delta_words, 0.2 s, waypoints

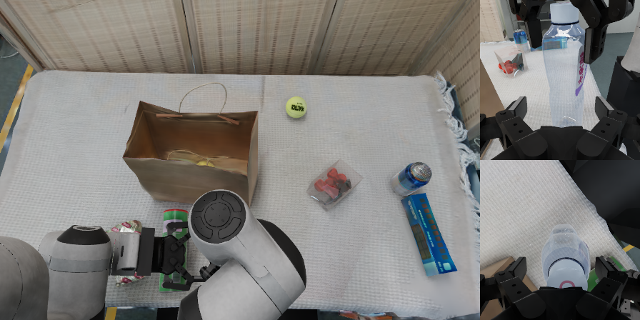R -15 722 90, 3 100 -1, -64 1 -77, 85. L -69 774 91, 94 34 1, 0 5 -100, 85. Camera 906, 1 92 39, 100 -1 0

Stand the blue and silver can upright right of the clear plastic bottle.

R up 6 away 2 tipaway 0 open 1 L right 2 near 2 tipaway 0
